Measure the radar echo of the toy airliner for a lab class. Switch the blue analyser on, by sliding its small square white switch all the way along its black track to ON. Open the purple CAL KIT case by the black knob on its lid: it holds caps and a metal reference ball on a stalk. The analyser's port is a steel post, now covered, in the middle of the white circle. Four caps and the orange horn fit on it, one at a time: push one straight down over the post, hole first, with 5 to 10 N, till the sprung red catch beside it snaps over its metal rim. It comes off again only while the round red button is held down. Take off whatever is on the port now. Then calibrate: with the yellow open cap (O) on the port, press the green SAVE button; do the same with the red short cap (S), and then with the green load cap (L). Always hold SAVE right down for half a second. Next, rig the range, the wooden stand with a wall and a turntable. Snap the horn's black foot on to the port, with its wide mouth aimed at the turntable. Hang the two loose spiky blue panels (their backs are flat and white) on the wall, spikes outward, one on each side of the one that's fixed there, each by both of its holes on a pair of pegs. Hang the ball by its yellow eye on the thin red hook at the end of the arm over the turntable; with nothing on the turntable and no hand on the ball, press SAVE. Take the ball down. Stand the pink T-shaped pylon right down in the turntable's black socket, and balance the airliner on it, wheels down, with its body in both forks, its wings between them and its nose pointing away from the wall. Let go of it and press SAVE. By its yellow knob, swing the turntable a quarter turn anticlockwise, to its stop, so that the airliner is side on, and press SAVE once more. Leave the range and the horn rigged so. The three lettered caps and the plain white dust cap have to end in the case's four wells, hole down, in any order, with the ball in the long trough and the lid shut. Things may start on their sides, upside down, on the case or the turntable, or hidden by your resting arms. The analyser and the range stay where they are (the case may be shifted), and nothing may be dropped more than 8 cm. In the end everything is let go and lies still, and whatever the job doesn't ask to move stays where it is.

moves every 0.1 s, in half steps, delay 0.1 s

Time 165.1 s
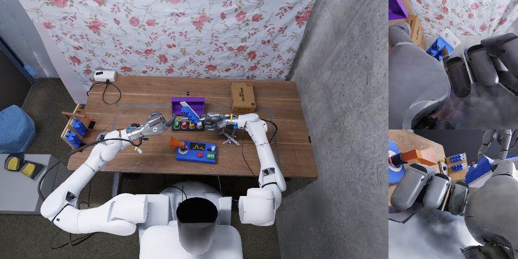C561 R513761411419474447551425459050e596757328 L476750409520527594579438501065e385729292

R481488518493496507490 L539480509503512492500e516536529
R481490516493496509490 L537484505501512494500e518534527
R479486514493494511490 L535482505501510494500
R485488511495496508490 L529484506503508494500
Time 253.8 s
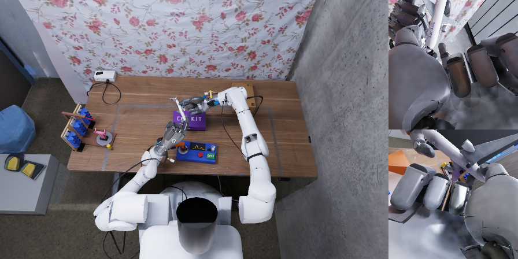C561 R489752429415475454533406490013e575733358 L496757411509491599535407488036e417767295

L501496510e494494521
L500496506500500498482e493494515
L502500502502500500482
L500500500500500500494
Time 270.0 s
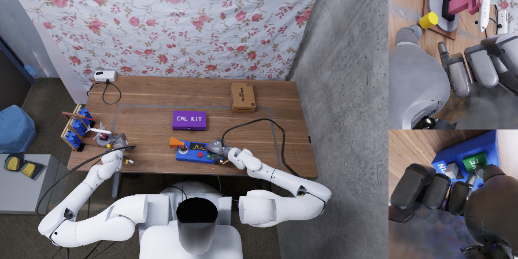C561 R533814383500600500537500407001e628732305 L394812394417549526534508594035e386731276

R502504500
R502504500
R502504500
R502504500
R502504500
R502504500
R502504500
R502504500
R502504500
R502504500
R502504500
R502480500 L486506503
R502462500 L476512506
R502456500 L472514506
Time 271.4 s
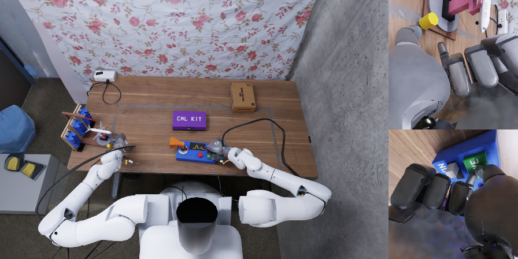C561 R533812383499600499537500407001e629731305 L393813394417549526534508594035e386731276

R500466504 L483510507
R500482504 L483508507
R500492504e497510492 L483510507
R500496502e497514490 L482510505
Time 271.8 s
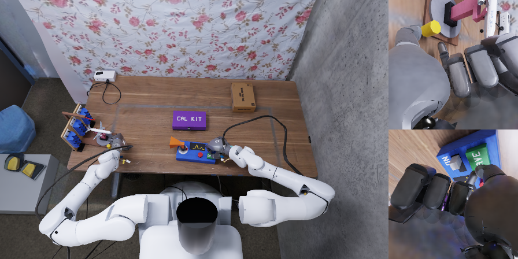C561 R533808383500600500537500407001e630728305 L389815395417549526534508594035e386731277

L486508505
L486506505
L488504505
L488504505
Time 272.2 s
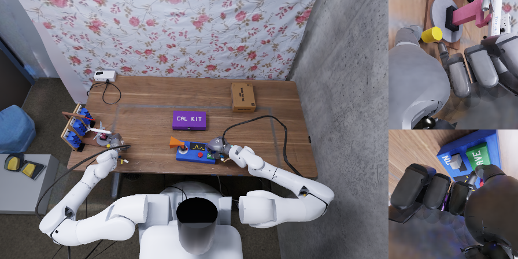C561 R533807383500600500537500407001e629730304 L386817396417549526534508594035e386732277

L488506505
Re497514490 L492504503498500500482
Re497514490 L498502502498500500482
L500498502500500500492
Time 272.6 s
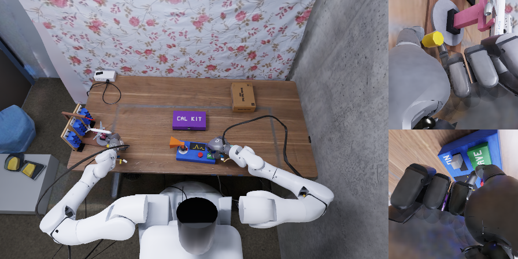C561 R533807383500600500537500407001e629731303 L384818396417549525534509594023e386732278

hold
hold
hold
hold
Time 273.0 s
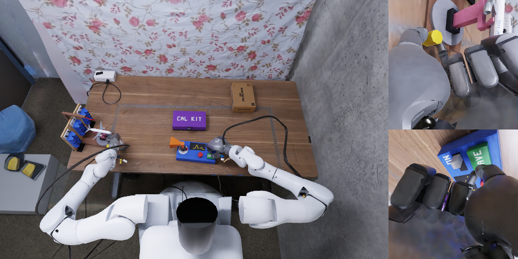C561 R533807383500600500537500407001e629731303 L384818396417549525534509594018e386732278

L500498500500500500481
L500498500500500500481
L500498502500500500485
L500498502500500500485
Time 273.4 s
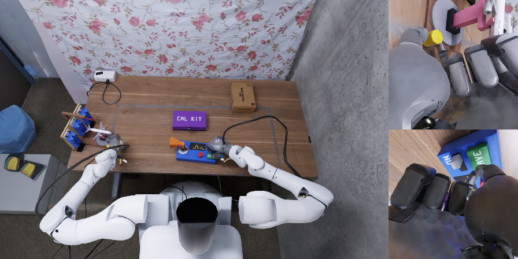C561 R533807383500600500537500407001e629731303 L384818396417549525534509594018e386732278

L500500502500500500485
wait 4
L511500511
L524500522
L531498532
L531498536
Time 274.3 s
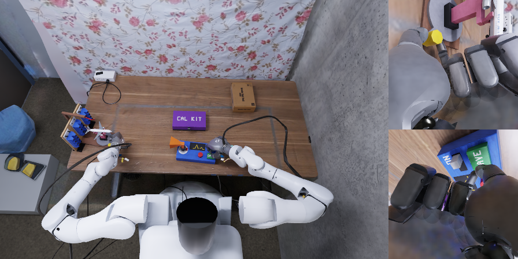C561 R533807383500600500537500407001e629731303 L387818399417549525533509594017e386733281

L525498540
L522498544
L516498545
L512498545
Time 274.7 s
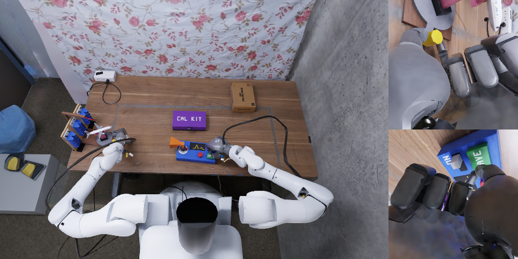C561 R533807383500600500537500407001e629731303 L391818406417549525534509594017e388738287

L506498546
L502498548
L496498547
L491498541
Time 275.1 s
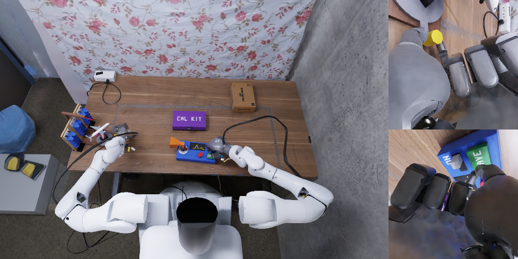C561 R533807383500600500537500407001e629731303 L393818414417549525534509594017e390741293

L492498529
L492498523
L492498521
L490498519
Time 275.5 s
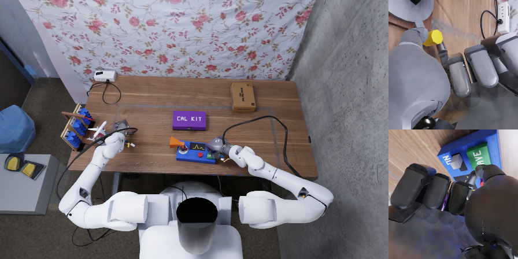C561 R533807383500600500537500407001e629731303 L391818420417549525534509594017e392743298

L493498515
L493498513
L491498513
L491498513
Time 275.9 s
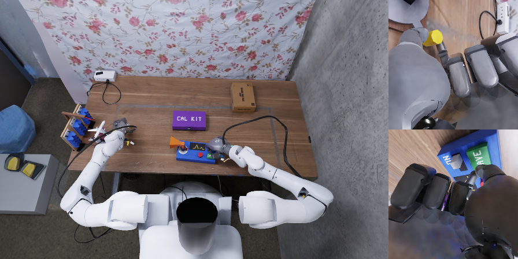C561 R533807383500600500537500407001e629731303 L390818422417550525534509594017e393743300

L491498511
L495498506
L496498504
hold
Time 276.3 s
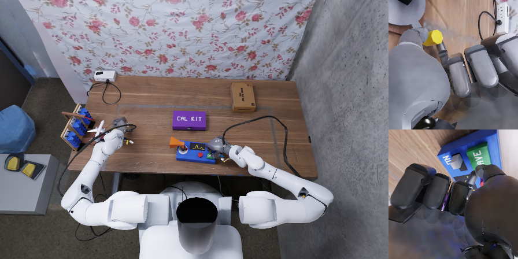C561 R533807383500600500537500407001e629731303 L389818424417550525534509594017e393744301

hold
L498498502502500500514
hold
hold
L502504496498500500493
